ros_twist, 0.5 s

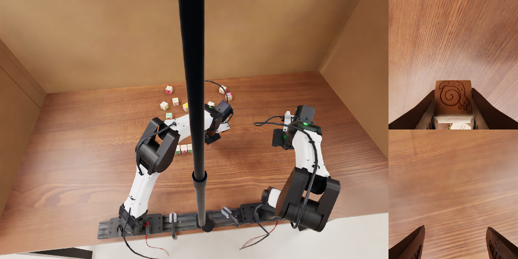R 246 -359 129, 41 -11 -91, -27 -96 -1, 60. L 346 -58 66, 31 4 -95, -88 -36 -31, 30. Camera -166 21 901, 55 -3 -83, -10 -100 -3

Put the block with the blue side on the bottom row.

right_twist: {linear: {x: 0.000, y: 0.000, z: 0.000}, angular: {x: 0.00, y: 0.00, z: 0.00}}
right_gripper: {position: 0.060}
left_twist: {linear: {x: -0.076, y: 0.190, z: -0.014}, angular: {x: 0.76, y: 0.75, z: -0.35}}
left_gripper: {position: 0.016}
